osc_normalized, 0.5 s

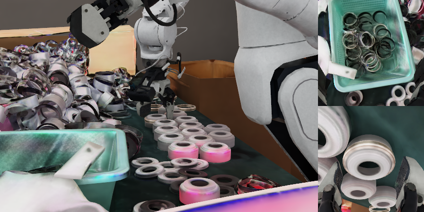R 253 -124 24, -2 -3 -100, 77 -64 1, 80. L 461 357 282, 80 -20 -57, -23 -97 2, 120. Camera 472 1114 317, -18 -96 -20, -98 18 0

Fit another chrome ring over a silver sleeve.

[-0.009, -0.052, 0.173, 0.003, -0.006, -0.008, -0.23, 0.000, 0.000, 0.000, 0.000, 0.000, 0.000, -1.00]
